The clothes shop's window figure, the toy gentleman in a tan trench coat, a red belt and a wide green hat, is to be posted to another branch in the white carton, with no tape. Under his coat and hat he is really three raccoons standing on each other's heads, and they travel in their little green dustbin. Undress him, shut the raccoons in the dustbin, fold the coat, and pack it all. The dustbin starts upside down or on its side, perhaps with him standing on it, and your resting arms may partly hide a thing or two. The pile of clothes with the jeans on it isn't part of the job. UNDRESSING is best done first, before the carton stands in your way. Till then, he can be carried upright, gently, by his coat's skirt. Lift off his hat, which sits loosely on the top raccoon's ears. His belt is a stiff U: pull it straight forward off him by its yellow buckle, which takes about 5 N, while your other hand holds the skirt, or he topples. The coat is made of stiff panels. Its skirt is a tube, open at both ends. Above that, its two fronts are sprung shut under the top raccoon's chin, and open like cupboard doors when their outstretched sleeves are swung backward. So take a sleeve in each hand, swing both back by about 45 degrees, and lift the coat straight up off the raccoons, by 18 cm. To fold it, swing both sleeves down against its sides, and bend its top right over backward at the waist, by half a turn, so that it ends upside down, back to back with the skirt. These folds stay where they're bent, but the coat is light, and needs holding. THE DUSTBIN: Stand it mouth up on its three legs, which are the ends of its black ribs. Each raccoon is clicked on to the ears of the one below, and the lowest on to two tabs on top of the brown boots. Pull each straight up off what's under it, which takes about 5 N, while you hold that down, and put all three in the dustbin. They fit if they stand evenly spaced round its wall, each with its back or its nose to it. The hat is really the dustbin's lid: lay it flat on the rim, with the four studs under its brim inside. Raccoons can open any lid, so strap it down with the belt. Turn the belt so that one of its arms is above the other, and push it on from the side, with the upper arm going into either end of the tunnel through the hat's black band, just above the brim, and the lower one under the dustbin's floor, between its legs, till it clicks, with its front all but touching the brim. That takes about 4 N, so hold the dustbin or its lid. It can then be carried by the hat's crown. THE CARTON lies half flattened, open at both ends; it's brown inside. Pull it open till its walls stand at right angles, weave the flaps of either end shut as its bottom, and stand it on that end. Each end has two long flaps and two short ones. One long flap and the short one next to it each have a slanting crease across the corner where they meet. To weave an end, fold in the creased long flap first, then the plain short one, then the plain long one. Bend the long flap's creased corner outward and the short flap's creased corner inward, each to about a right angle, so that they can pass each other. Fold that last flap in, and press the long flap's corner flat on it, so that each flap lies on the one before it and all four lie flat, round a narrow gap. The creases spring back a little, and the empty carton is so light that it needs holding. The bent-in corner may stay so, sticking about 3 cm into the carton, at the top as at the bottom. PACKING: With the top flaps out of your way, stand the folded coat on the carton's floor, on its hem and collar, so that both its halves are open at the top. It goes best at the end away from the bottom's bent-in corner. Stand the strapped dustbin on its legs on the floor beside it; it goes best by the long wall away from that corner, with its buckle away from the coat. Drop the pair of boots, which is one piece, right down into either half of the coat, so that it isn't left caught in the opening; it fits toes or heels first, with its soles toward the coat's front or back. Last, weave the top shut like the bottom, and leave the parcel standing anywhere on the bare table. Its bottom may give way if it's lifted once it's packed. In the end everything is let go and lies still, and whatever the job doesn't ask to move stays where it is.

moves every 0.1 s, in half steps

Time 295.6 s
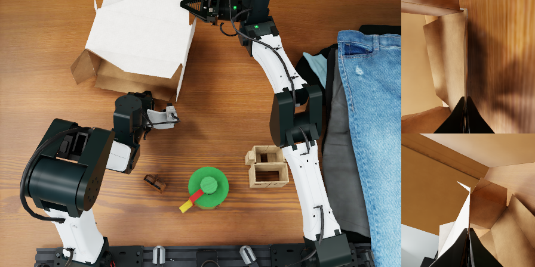C571 R490675396401502513507592539002 L467711352516548586490588453003

R498510510492508499498 L517500504502508499500
R501510510492508499498 L515500503500508500500
R502510512492508499498 L515500503500508500500
R502510512492508499498 L514500504502508499500
R502510512493508501498 L517500504502508499500
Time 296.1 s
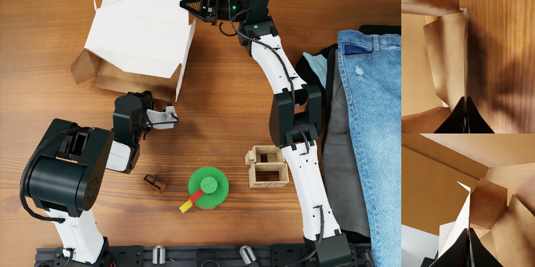C571 R489675396401502513507592538002 L467711352516548586490587453003

R501510510493508501498 L515500503500506500500
R502510509493508501498 L515500503500506500500
R502510509492508499498 L517500504500506500500
R503510510492508499498 L515500503502506499500
